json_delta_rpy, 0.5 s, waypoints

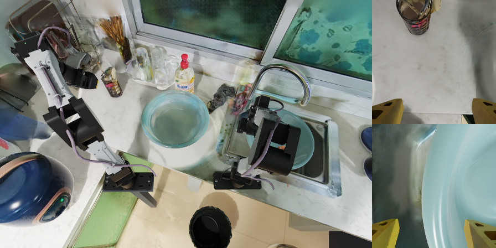R 234 -316 18, 23 -12 -97, -26 -96 5, 58. L 320 374 261, 37 -19 -91, -26 -96 10, 61. Camera -190 -3 849, 49 -1 -87, -1 -100 1

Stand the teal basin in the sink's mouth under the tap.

{"right": {"position": {"x": -11.2, "y": 32.7, "z": 129.0}, "rotation": {"roll": -1.0, "pitch": -9.6, "yaw": 0.8}, "grip": 0.62}, "left": {"position": {"x": 0.2, "y": 0.0, "z": -0.2}}}
